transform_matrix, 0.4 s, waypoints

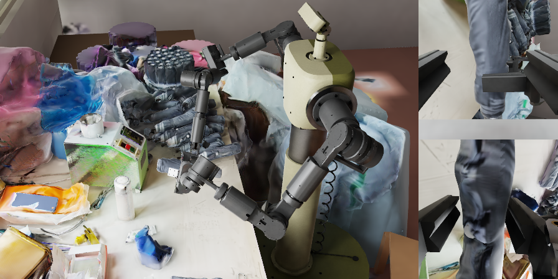R 453 47 181, 21 50 -84, 2 86 52, 48. L 493 97 219, 5 -86 -50, -26 -50 82, 73. Camera 533 1500 1315, -8 -82 -56, -99 10 0
right matrix: -0.978 0.020 0.206 0.453 0.123 0.857 0.501 0.047 -0.166 0.516 -0.841 0.181; gripper: 0.048
left matrix: 0.963 -0.265 0.054 0.493 -0.089 -0.500 -0.862 0.097 0.255 0.825 -0.504 0.219; gripper: 0.073

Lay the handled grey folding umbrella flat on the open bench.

right matrix: -0.977 -0.068 0.201 0.449 0.043 0.865 0.501 0.057 -0.208 0.498 -0.842 0.179; gripper: 0.005
left matrix: 0.973 -0.226 0.052 0.497 -0.071 -0.504 -0.861 0.048 0.220 0.834 -0.506 0.188; gripper: 0.075
